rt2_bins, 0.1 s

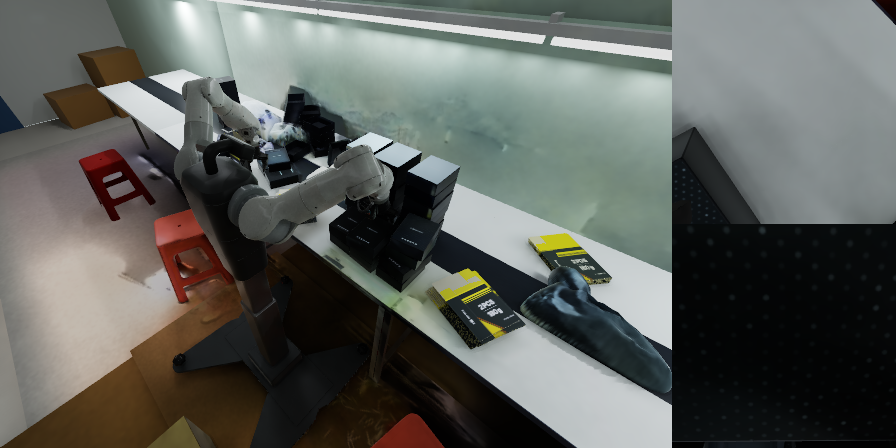R 493 -251 165, 31 3 -95, -9 100 0, 78. L 374 500 146, 2 18 -98, -65 75 13, 79. Camera -295 -755 974, 52 52 -67, 69 -72 -1

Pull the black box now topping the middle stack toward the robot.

0 124 127 128 128 128 128 1 124 119 123 117 130 109 0
